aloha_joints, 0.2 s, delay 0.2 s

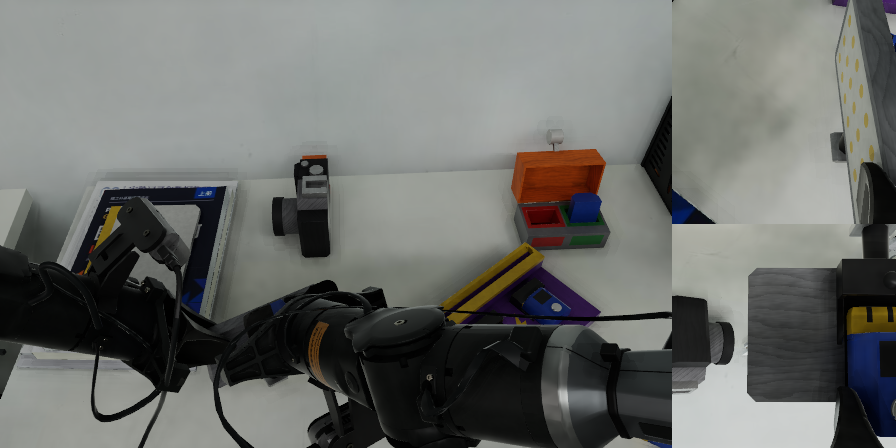R joints 63 104 -67 -67 19 -89, 287 103 147, 59 49 -64, -53 83 15, 33. L joints 0 82 -43 -55 53 85, 275 158 134, 22 -65 -73, -80 -55 25, 14. Camera 6 29 581, 67 3 -74, 0 -100 -4
[0.005, 1.433, -0.752, -0.965, 0.931, 1.491, 0.14, 1.096, 1.821, -1.169, -1.169, 0.338, -1.560, 0.33]

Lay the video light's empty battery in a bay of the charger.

[0.005, 1.433, -0.752, -0.965, 0.931, 1.495, 0.00, 1.098, 1.809, -1.176, -1.172, 0.357, -1.554, 0.22]
